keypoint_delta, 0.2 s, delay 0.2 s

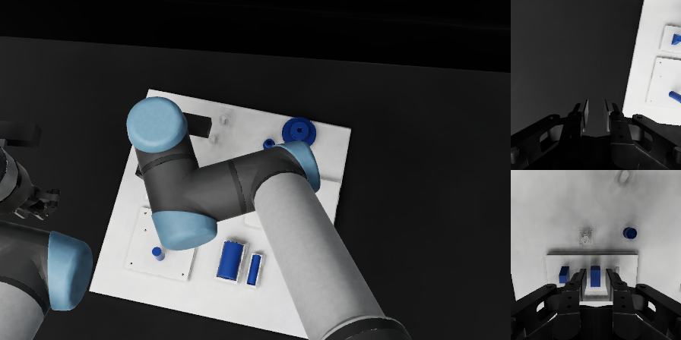R -127 1032 319, 0 100 0, 98 0 -21, 24. L -336 904 248, 0 100 0, 100 0 -8, 21. Camera 1069, 0 95 32, 100 0 0

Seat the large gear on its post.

R553456529475500507522500497 L500500500
